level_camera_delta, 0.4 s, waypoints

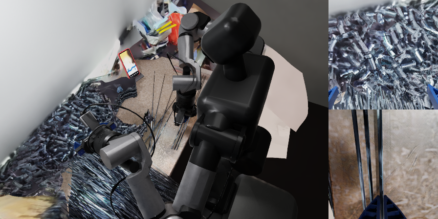R 102 1010 717, 0 100 0, -93 0 38, 4. L -290 781 484, -62 57 54, 66 1 75, 102. Camera 1031, 0 79 61, 100 0 0

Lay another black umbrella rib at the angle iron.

R505504505500499499496
